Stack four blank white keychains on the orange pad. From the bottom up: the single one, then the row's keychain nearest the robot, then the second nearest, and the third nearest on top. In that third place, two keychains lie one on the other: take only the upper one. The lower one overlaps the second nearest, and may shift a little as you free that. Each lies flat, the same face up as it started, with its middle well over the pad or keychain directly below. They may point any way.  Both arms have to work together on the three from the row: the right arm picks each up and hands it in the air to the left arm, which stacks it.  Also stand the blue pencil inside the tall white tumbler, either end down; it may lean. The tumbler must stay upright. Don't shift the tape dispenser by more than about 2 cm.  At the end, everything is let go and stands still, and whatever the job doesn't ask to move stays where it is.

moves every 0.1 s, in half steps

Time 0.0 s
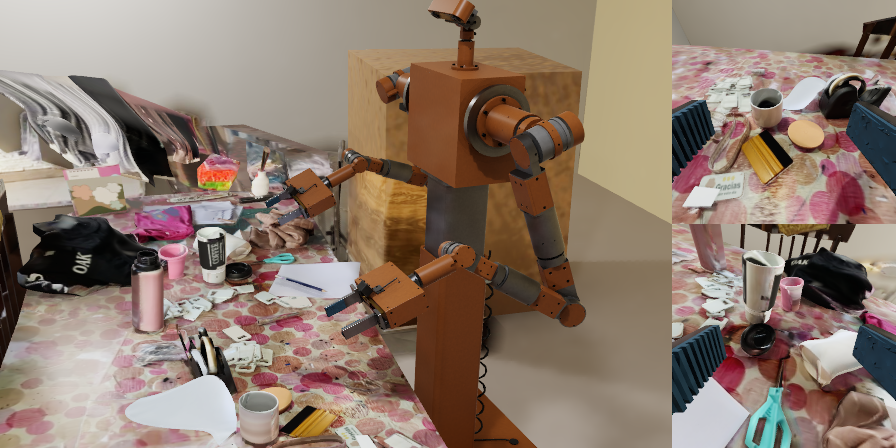C521 R457687778415540466454476586088e579680849 L505678588412534466464499593088e633693634

L492506505501502498500e494502498
R504498495 L474522518502506494500e482504497
R504498495 L447540540503514493500e462506494
R503498497 L420554564504522489500e442508489
R503498497 L401564587506530485500e421508483
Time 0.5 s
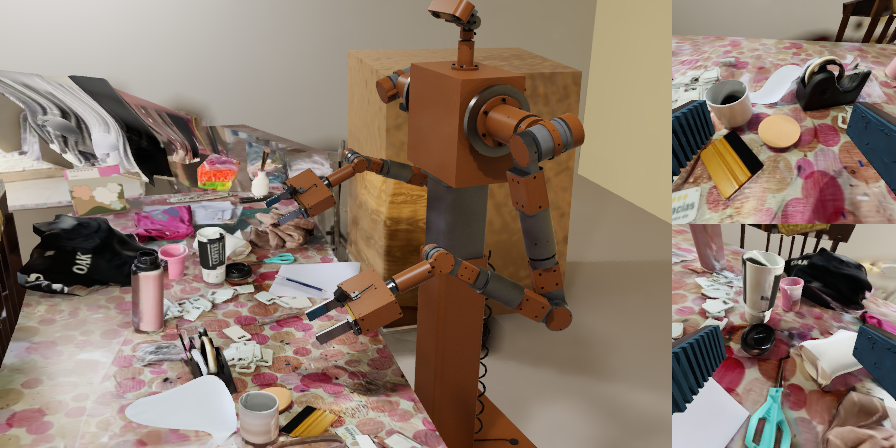C521 R457687778415540466454476586088e579680849 L490688600411541480478498597088e623694632

R503500499 L387566607504536484500e405504481
L383566623502540484500e393500479
R503498497 L382566637501546481500e380492474
R503498497 L391560643497550480500e371482473
R503500497 L401552642493552478500e367472473
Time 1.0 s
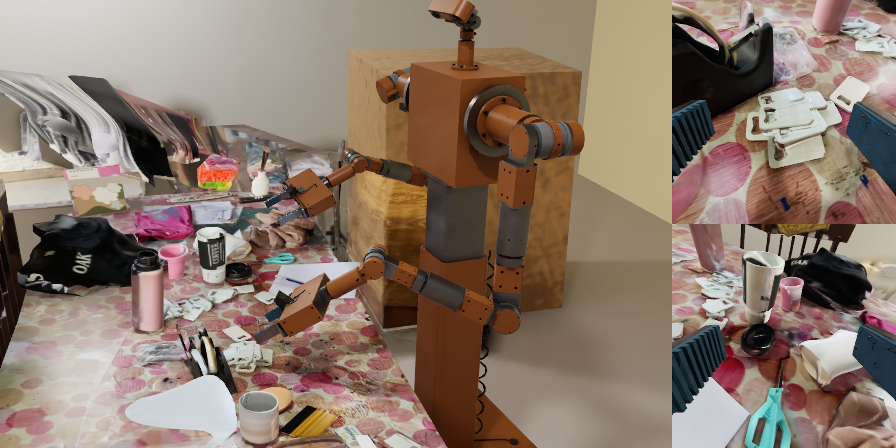C521 R457687778415540466454476586088e579680849 L461707637420558518521498598088e594691625

R503500497 L417546635489552479500e367460473
R503498497 L433540620486550480500e371450475
R503498497 L449536601486548480500e376442477
L460528577484544479500e384434480
L469520553484538481500e394430481
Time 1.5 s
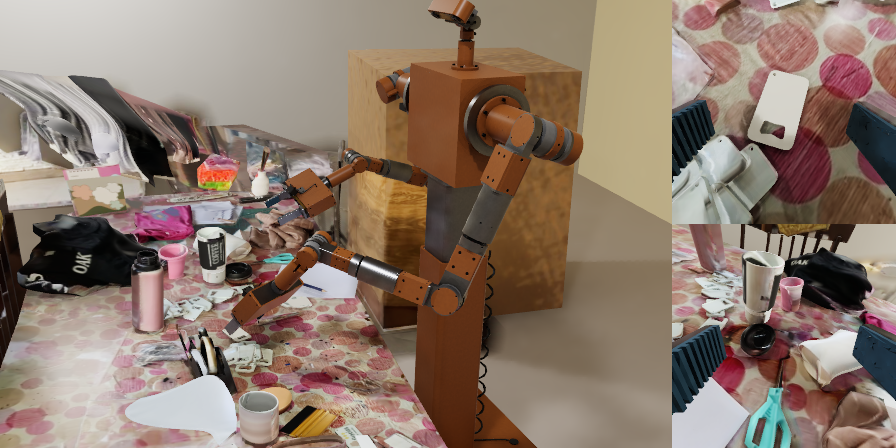C521 R457687778415540466454476586088e579680849 L447718665448575540561500579088e562677618

L475514531485534484500e408430484
L482510513484528485500e421432489
L487502501485520488500e437440491
L491498496489516489500e449448494
L491496495494512493500e465462497
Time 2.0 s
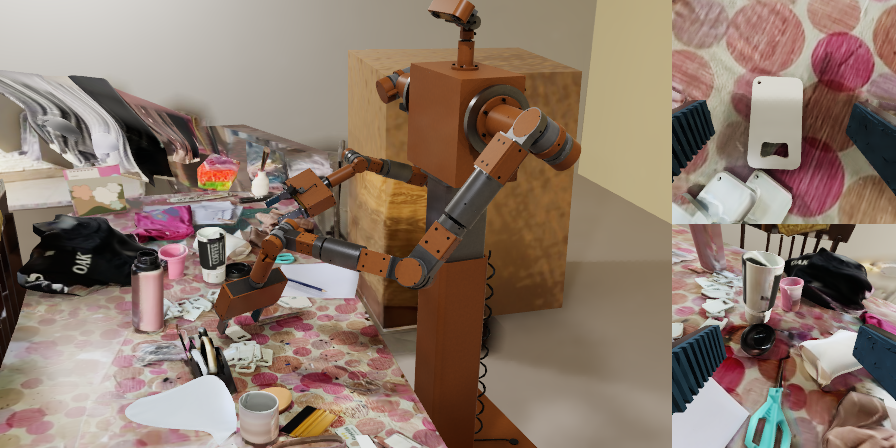C521 R457687778415540466454476586088e579680849 L444721667467586540577500564088e544662615

L495496496495506496500e480478501
Le493492502
hold
hold
hold
hold
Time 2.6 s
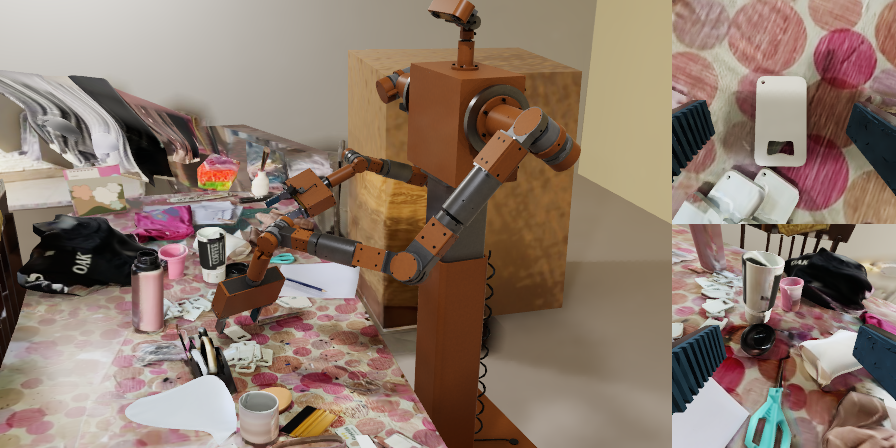C521 R457687778415540466454476586088e579680849 L443720667469587539578500562088e542659615

L499502504502500501470
L497506503502500501470
L499508502500502500479
L499508502500502500492
L499506502
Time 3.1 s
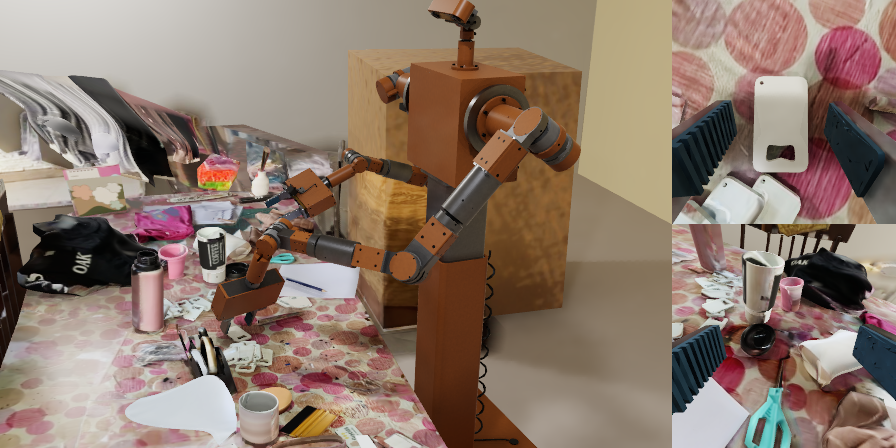C521 R457687778415540466454476586088e579680849 L443722667469587539579500562058e541659616

L499506502
L499506502
L499508502
L500508500
L502508501
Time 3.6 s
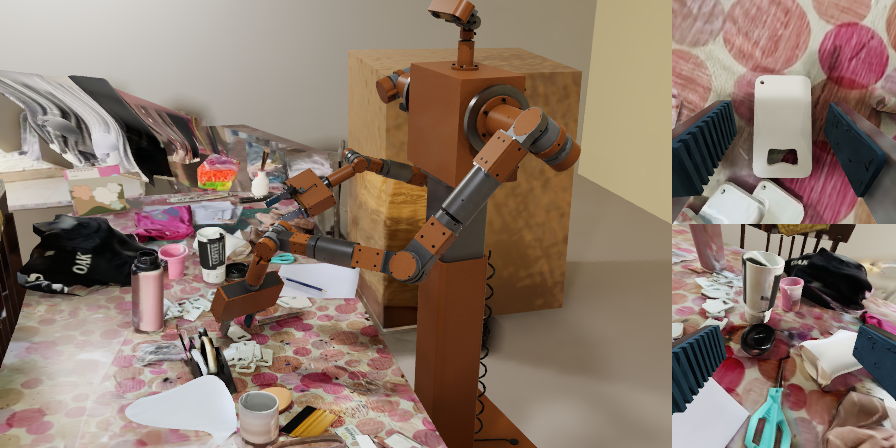C521 R457687778415540466454476586088e579680849 L442724667469586539579500562058e541659616

L502508501
L500510500
L500506500
L501506503
L501508503
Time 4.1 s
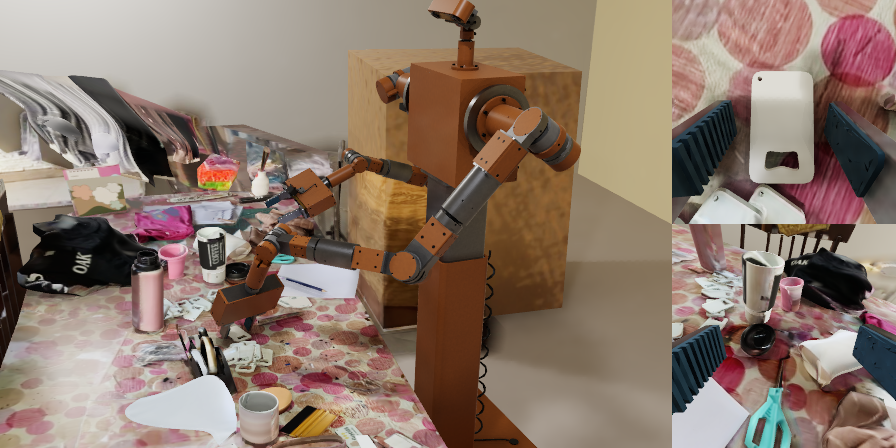C521 R457687778415540466454476586088e579680849 L442725667469586539579500562058e542660617

L500504500
L500504500
L500506500
L502508501
L500500500
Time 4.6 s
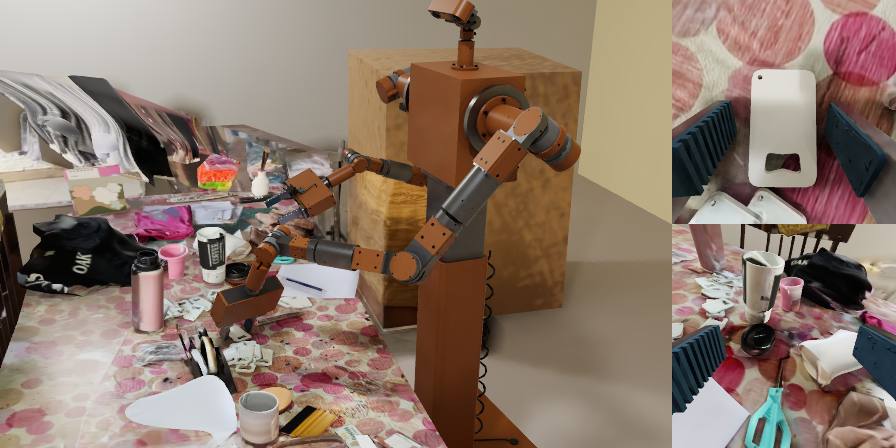C521 R457687778415540466454476586088e579680849 L442726667469586540578500562058e542660617

L500500500
L502502501
L503498499
L503496499
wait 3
L502502501500500500495
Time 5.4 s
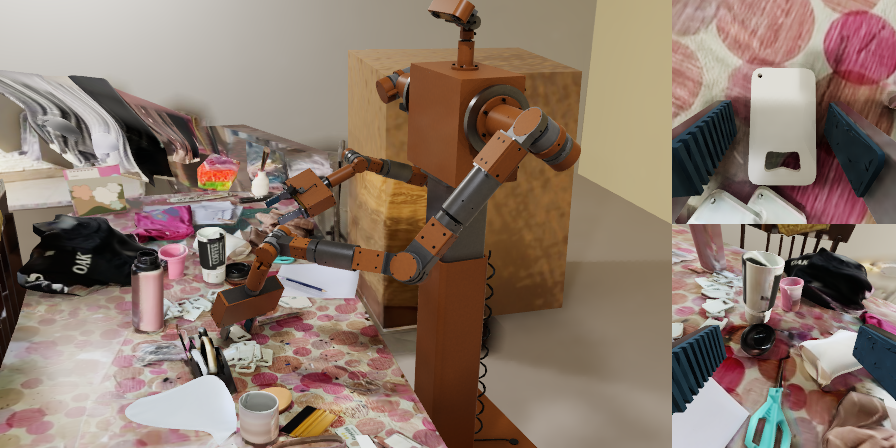C521 R457687778415540466454476586088e579680849 L442726667469586540578500562057e542660617

L500504500500500500495
L500502500500500500495
L499500502500500500495
L500500500500500500495
L500500500500500500495
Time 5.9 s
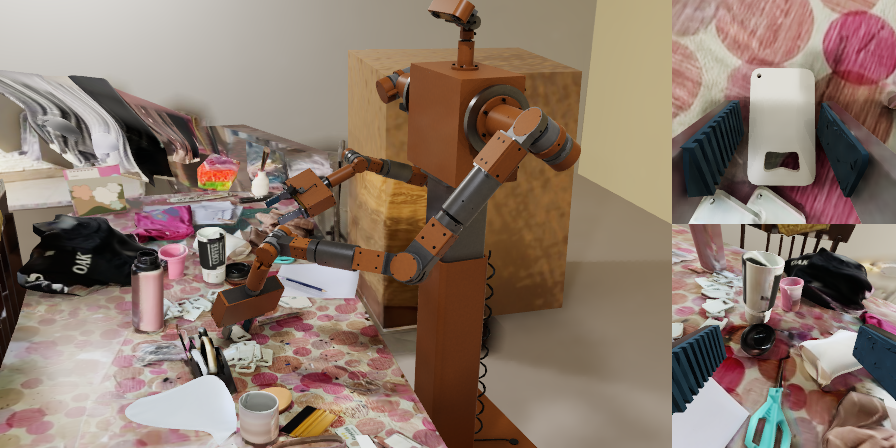C521 R457687778415540466454476586088e579680849 L443726667469586540578500562048e542660617

L502500501500500500495
L501500503500500500495
L500500500500500500495
L500500500500500500495
L500500500500500500495
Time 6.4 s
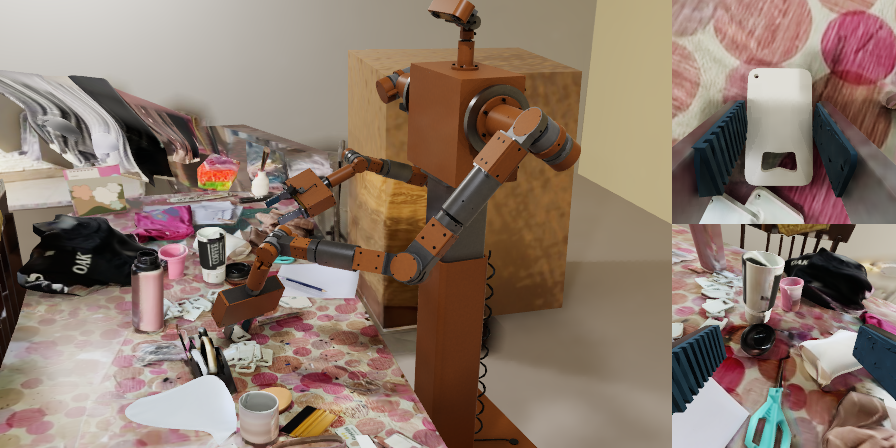C521 R457687778415540466454476586088e579680849 L443726667469586540578500562042e542660617

L505482498500500500495
L512464496500500500508
L531446486500484500500
L548436475500466500500
L560442471500462500500
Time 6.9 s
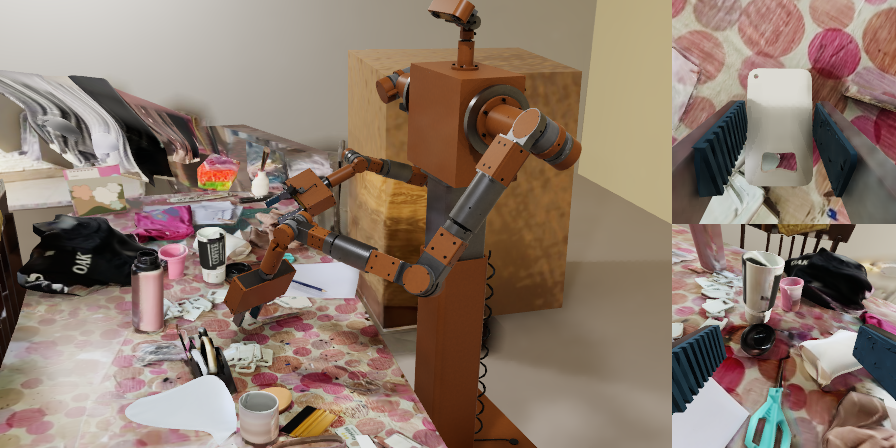C521 R457687778415540466454476586088e579680849 L451714663463587534567500574042e549665611

L562444472501464503500
L564446471501464503500
L567448470500462500500
L556456476500468500500
L543466482502474501500
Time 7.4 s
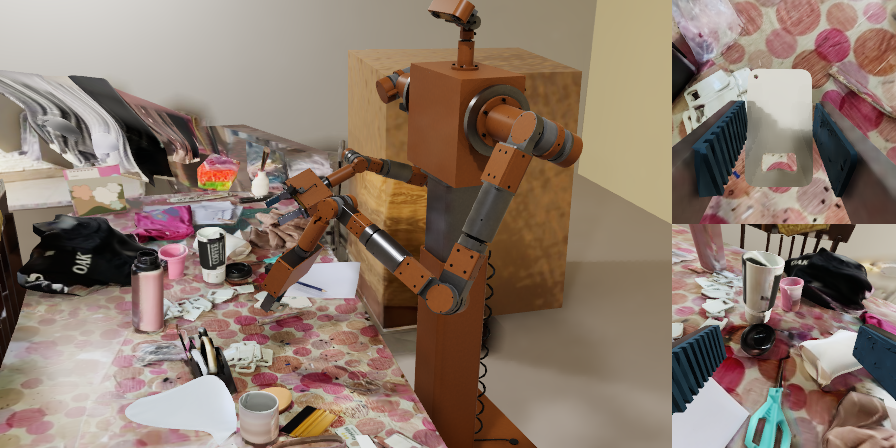C521 R457687778415540466454476586088e579680849 L466701656454586520539500592042e561673608

L522484493502486501500
L506496500
hold
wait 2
L498508465501490498500e508502490
L500526376501464496500e538508463
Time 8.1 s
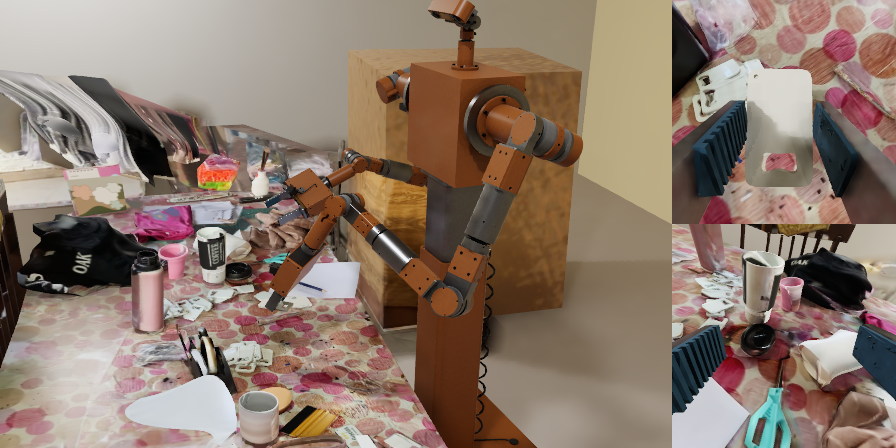C521 R457687778415540466454476586088e579680849 L468700649452586516529499596042e565675606

L511540278501438496500e570512433
L533542226499428497500e590508421
L546526248497436501500e582502430
L540510331497458501500e556498455
L521504433498484499500e522498481
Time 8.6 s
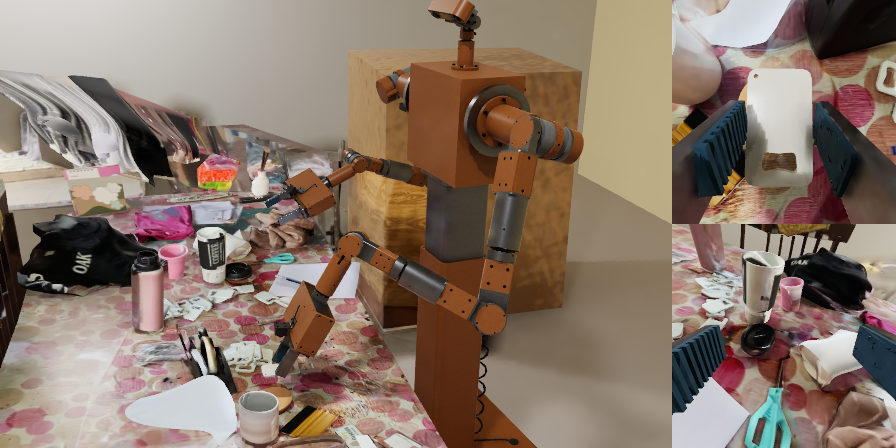C521 R457687778415540466454476586088e579680849 L476707593451587489478500598042e582676591

L504502491
hold
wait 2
L486530497e500504506
L467588490e501512520
L469602491e502514522
